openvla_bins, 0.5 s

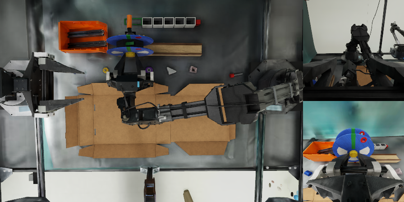R -71 -145 749, -1 -95 30, 100 -1 1, 30. L -179 -36 533, 100 2 0, -2 100 3, 54. Camera 864, 1 3 -100

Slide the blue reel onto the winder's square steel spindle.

130 120 128 128 128 129 0 128 128 128 128 128 128 255
